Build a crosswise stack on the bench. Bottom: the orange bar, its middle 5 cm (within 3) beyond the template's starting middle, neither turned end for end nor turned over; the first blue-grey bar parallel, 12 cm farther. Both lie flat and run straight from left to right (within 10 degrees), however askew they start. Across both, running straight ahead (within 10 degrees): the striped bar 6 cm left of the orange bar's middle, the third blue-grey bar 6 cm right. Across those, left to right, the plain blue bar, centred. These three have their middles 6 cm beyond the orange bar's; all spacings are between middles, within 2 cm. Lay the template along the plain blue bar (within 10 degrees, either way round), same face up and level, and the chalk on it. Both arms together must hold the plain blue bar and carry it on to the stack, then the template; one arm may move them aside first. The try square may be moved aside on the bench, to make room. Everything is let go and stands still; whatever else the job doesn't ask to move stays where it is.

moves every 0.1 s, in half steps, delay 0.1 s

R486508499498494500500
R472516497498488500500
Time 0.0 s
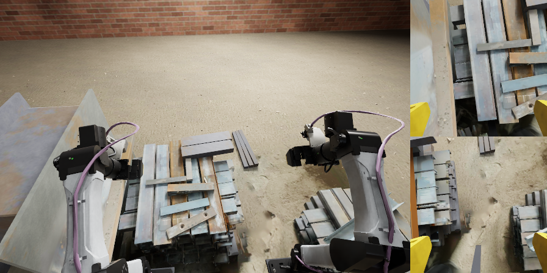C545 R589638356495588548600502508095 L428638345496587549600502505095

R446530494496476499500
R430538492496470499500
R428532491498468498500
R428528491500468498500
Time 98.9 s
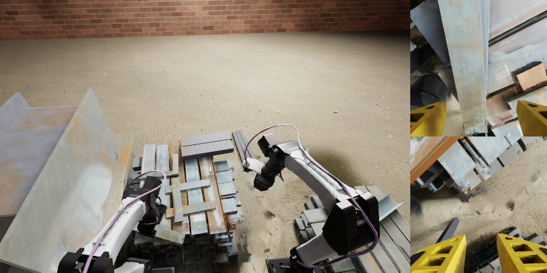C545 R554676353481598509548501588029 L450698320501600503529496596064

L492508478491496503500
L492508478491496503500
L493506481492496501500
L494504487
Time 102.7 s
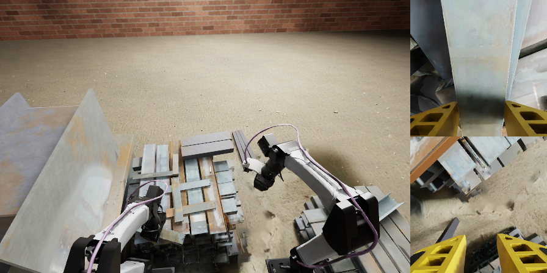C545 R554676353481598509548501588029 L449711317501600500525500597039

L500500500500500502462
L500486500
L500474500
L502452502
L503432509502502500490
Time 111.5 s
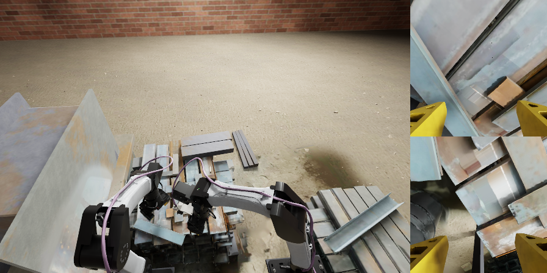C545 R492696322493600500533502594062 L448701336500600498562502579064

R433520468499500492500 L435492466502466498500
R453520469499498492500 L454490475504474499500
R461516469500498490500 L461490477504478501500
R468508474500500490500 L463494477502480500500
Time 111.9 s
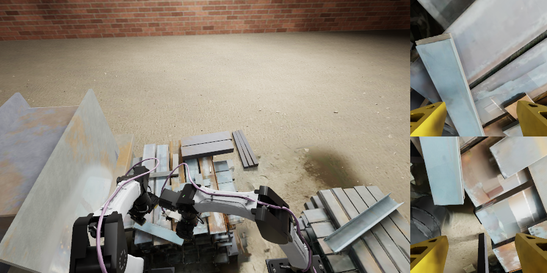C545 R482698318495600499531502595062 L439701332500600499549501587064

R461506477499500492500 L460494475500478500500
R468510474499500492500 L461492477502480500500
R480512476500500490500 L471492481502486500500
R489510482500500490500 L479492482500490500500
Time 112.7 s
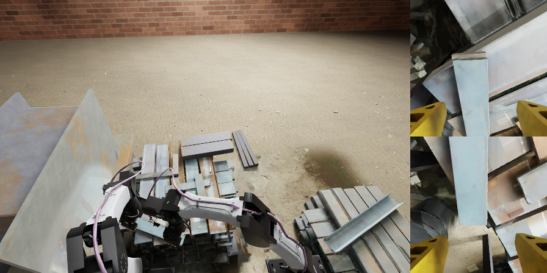C545 R472699314497600499530502595062 L430701327500600499535501594064

R495508483499498492500 L484492485500492500500
R495508485501498492500 L486492485500494500500
R498508487501500492500 L492494488
R504508491501500492500 L498494489
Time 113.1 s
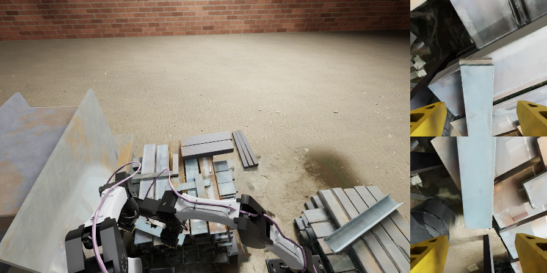C545 R470699312497600498530502596062 L427701326500600500532500595064

R505508493501500492500 L499494492
R507508495501500494500 L499494492
R505510495501500494500 L499492492
R505508495 L499494494
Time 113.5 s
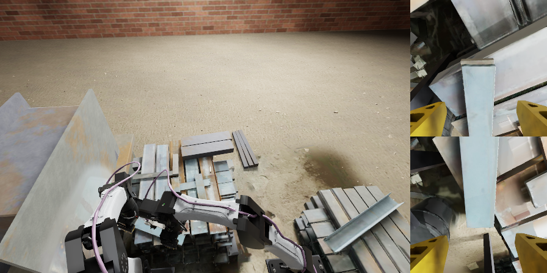C545 R470699312498600498530502595062 L427701326500600500532500595064

R505508497 L499496494
hold
hold
hold
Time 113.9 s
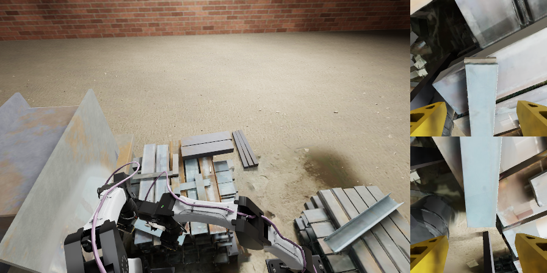C545 R471700311501600499530501596062 L427700325500600500531500595064

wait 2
R498518500 L500518502
R498532500500502500500 L499534504
R498544500 L499544506502502500500
R498546500 L498542514
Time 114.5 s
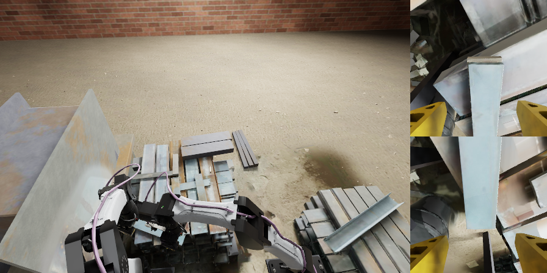C545 R471702311501600499530501595062 L428704323500600498531502595064

R496544501500502502500 L497536518
R494538501 L496530520
R494528501 L497522518
R494526501 L498522514
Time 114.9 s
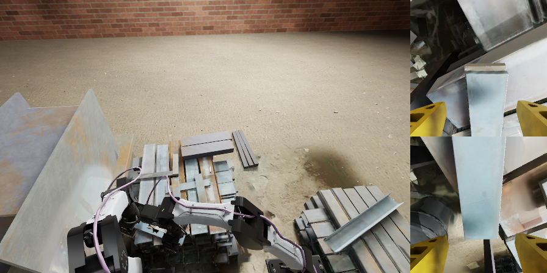C545 R471706311501600499531501595062 L427708324500600499531501595064

R496528501 L498522512
R498532500 L498526510
R500534500 L498526510
R500528500 L498520510
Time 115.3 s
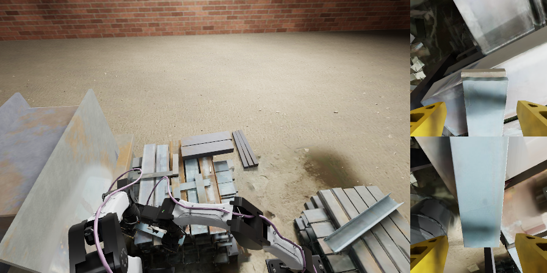C545 R470709311501600499531501595062 L427710324500600499531501595064

R500520500 L498514510
R498514500 L498510510
R500512500 L499508508
R500512498 L501506504
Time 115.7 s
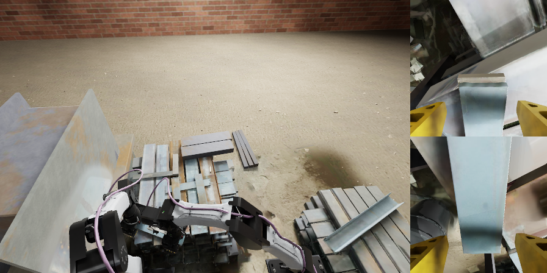C545 R470710311500600499531501595062 L427712325500600500532500595064

R500512500 L502504502
R502512498
R502508500
R500504498
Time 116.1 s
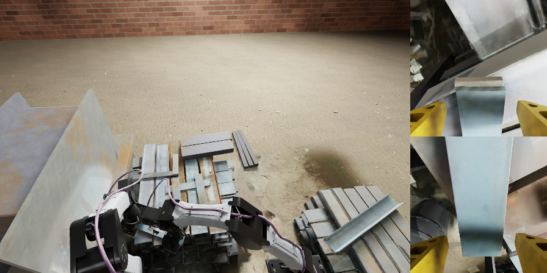C545 R470711311501600499531501595062 L427712326500600500532500595064

hold
hold
hold
R500498500500502500460 L500500500498500500460
R500500500500502500460 L500500500498502500460
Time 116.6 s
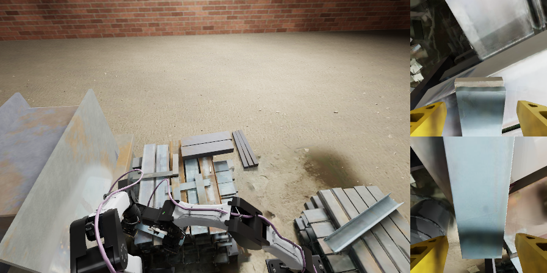C545 R471712311501600499531501595053 L427712326500600500532500595054

R500500500500500500460 L500500500500502500460
R500498500500500500462 L500498500500500500462
R500500500500500500462 L500498500500500500462
R500498500500500500462 L500498500500500500462
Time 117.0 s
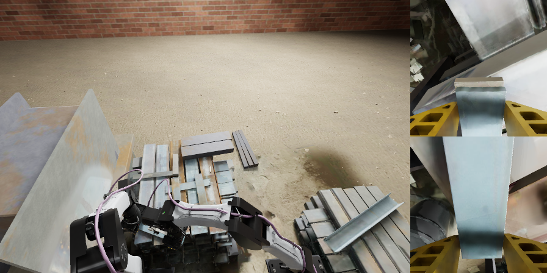C545 R471712311501600499531501595039 L427712326500600500532500595039

R500484500 L500484500
R500470500 L500470500
R500438500 L500438500
R500408502 L500406502
R509396518502496500490 L506394509502496500490
R523400531502490500490 L518398513500490500490
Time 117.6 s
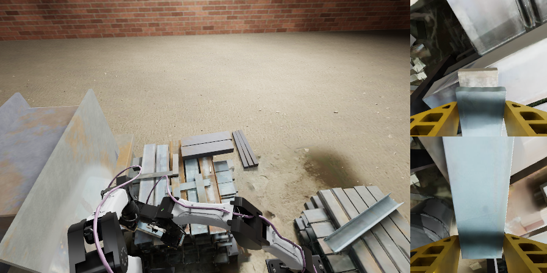C545 R470704311501600498533501595039 L427705326499600500533500594039

R542428550500482498490 L533430520498482498490
R556450561500474498490 L546456525499474496490
R565464571500470498490 L554474528499470494490
R549474554500474500490 L541484520499476494490
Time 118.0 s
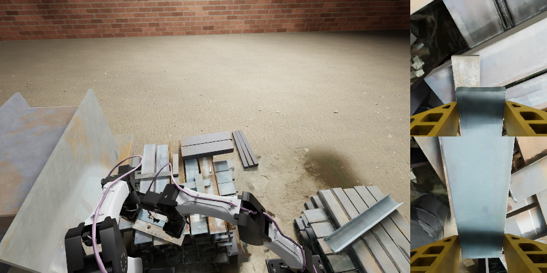C545 R474696319501600499527501596039 L430696331497600500528501596039

R545476557502474502490 L540484525499476494490
R543476565501474504490 L541482532501476494490
R553476577501472504490 L549480541501474494490
R542474562504476503490 L539480531503478496490
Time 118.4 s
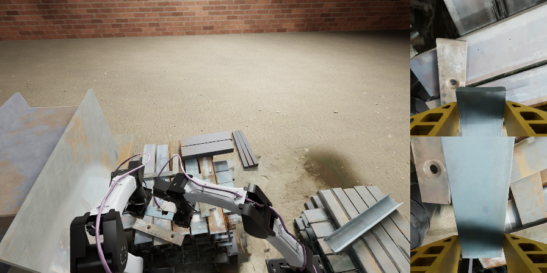C545 R480696327502600497518502598039 L435696335498600498518502598039

R542476562504474503490 L541482532503476496490
R545476567503474505490 L545482532503476494490
R553476579501472504490 L555482542503474494490
R542476560503478505490 L545482534503480494490
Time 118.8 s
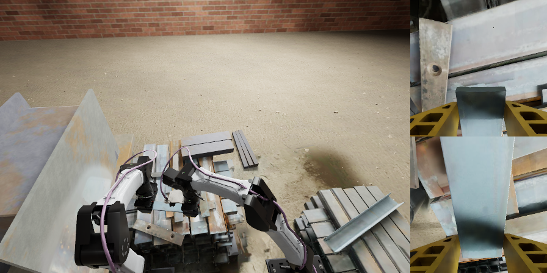C545 R486696338502600497507503600039 L441696340497600498507502600039

R540474562503476505490 L545482534505478495490
R543474567503476505490 L549480535505478495490
R551474580503472505490 L557480543505476495490
R539474564503478505490 L544482536505480495490
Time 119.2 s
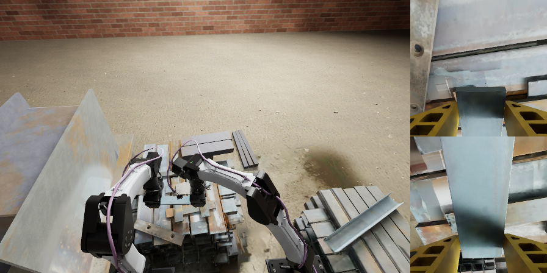C545 R493696347502600498497502600039 L447696345497600498497502600039

R537474564503478505490 L545482534505480495490
R537476566501476504490 L547484535503478494490
R532480561499478504490 L543486532501480494490
R522488545499482504490 L534496524501486494490
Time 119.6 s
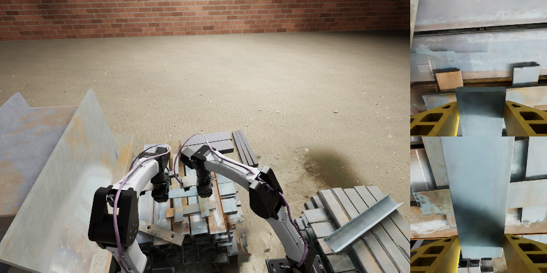C545 R499695357502600499487501599039 L453695351498600499487501599039

R512496523497488504490 L523504510501490494490
R506520509497492504490 L516526503501494494490
R503536507499494504490 L511542504501496494490
R503548505499496504490 L510554502
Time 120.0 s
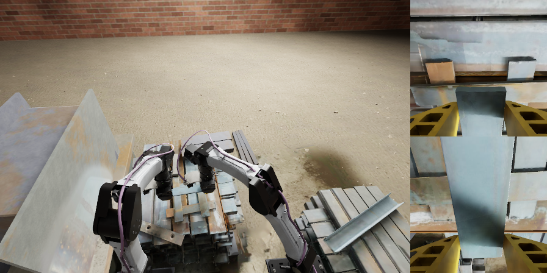C545 R501697361503600499483501598039 L455697353498600499483501598039

R503530507499496504490 L511536506
R500522510501496504490 L510528510505498495490
R500518512503496505490 L508524510505498497490
R501522508501496504490 L507528507
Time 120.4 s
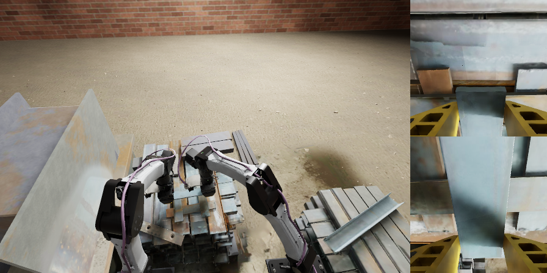C545 R501704361503600498482502598039 L456703353498600498482502598039

R501520506501496504490 L507526507
R499516508501496504490 L507520505
R499508506501496504490 L505512505
R499506506499496504490 L505512505
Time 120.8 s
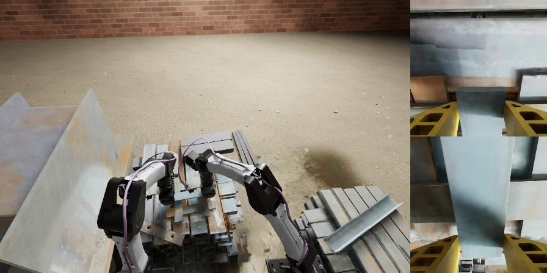C545 R501708361503600499483502598039 L456708353498600498483501598039

R499510506 L505514505
R499512506 L508520503
R499510504 L506516503
R499504504 L505510505
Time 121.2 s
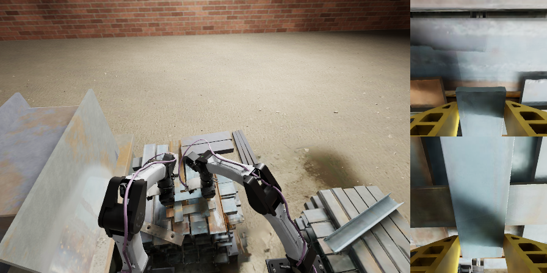C545 R501709361503600499482502598039 L456709353498600498482501598039

R499498504 L505504505
R499496504 L505502505
R499496504 L505502505
R499496504 L505502505
R499496504 L505502505
R500496502 L505502505
L506502503
